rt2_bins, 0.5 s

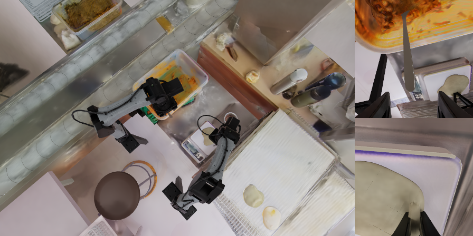R 386 -141 64, -2 0 -100, 9 -100 0, 9. L 282 135 218, 3 -24 -97, 97 -22 9, 45. Camera 183 -34 1027, 13 14 -98, 74 -68 0

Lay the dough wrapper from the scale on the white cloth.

0 127 135 153 129 127 129 235 128 128 128 128 128 128 136
